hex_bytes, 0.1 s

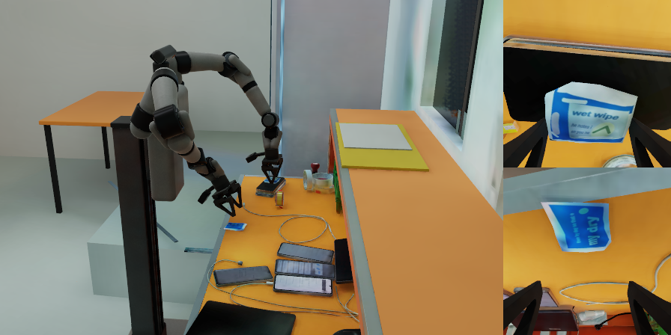R -56 758 1644, 49 86 -15, 29 0 96, 73. L 92 770 1982, 8 100 -1, 27 -1 96, 68. Camera 828, 0 34 94, 100 0 0

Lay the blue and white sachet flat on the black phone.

8008008008008008002D981080780D8047F97FA48D
